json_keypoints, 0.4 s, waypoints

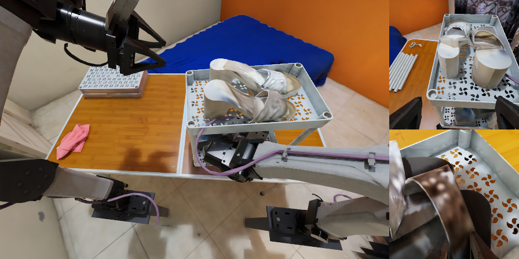R 215 -133 97, 68 -33 -66, -41 -91 4, 18. L 267 129 427, 18 -89 -42, -98 -20 1, 64. Camera -28 11 620, 50 10 -86, 11 -99 -5
{"right": {"points": [134.0, -93.1, 175.6, 222.9, -115.8, 95.9, 207.4, -150.3, 97.5]}, "left": {"points": [245.3, 236.1, 477.6, 225.3, 121.1, 427.2, 307.7, 137.8, 426.5]}}

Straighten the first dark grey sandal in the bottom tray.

{"right": {"points": [133.3, -91.5, 177.2, 218.5, -118.0, 96.3, 210.5, -136.4, 96.3]}, "left": {"points": [244.6, 235.7, 478.2, 224.5, 120.9, 427.1, 307.5, 137.7, 426.9]}}
